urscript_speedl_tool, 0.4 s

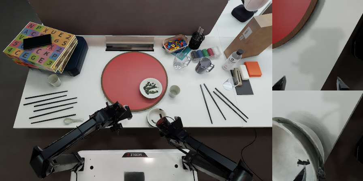R 153 966 196, -16 89 43, 31 46 -83, 14. L -101 890 224, 8 95 31, 37 26 -89, 57. Camera 1024, 1 92 39, 100 -1 0

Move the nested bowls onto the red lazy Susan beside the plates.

speedl(in_tool([0.000, 0.006, -0.076, -0.02, 0.00, 0.00]), a=5) # right
rq_move(212) # right
speedl(in_tool([0.000, 0.000, 0.000, 0.00, 0.00, 0.00]), a=5) # left
rq_move(88) # left
